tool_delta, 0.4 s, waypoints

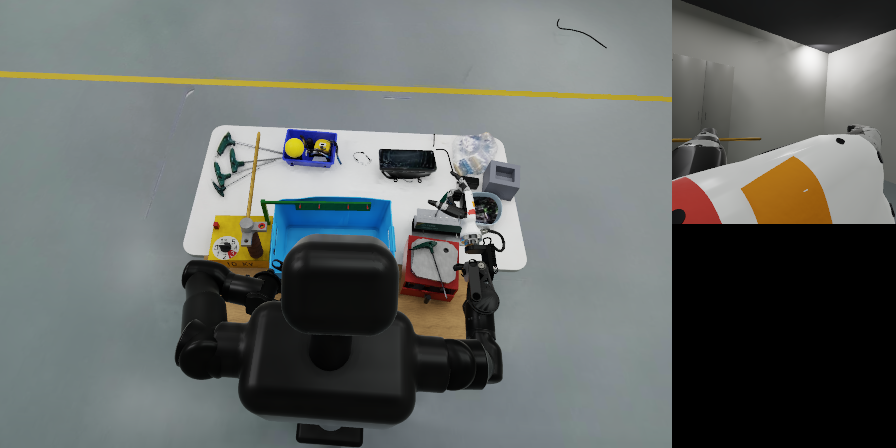R 308 941 667, -75 -45 49, 58 -7 81, 96, tips -41 96 189, -33 208 193, -47 126 145, -65 132 133, -87 137 128. L 120 1055 449, 69 -10 71, 17 98 -3, 74, tips 34 87 194, 36 190 206, 41 119 149, 61 124 139, 84 127 136. Camera 1284, 1 87 50, 100 -2 0

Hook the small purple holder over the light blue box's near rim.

L493513503500500498480t500500500i500500500
